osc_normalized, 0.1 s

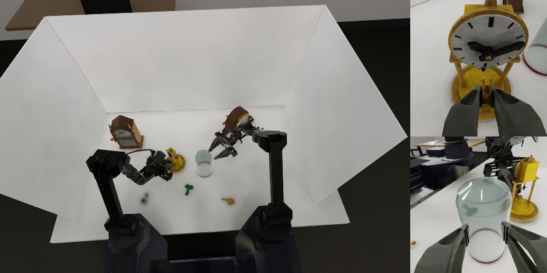R 339 -77 121, -50 83 -25, 86 51 -2, 41. L 333 141 62, 60 -55 -57, -67 -75 2, 8. Camera -163 -31 1092, 53 -1 -85, -6 -100 -2

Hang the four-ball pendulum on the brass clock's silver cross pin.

[0.000, 0.000, 0.000, 0.000, 0.000, 0.000, -0.19, 0.006, -0.003, 0.001, 0.000, 0.000, 0.000, 1.00]
